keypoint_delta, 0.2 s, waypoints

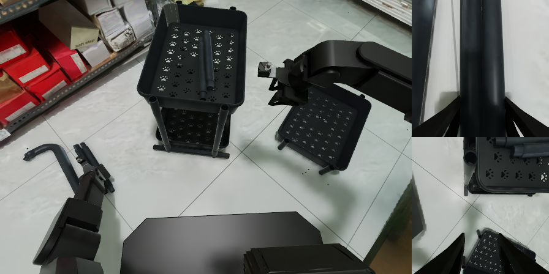R 203 453 348, -30 93 21, 11 -19 98, 42. L -447 929 254, -33 85 40, 78 1 62, 49. Camera 951, 4 90 43, 100 -4 0

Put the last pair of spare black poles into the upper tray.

R500500500500500500500500500 L505467493469498478536499532
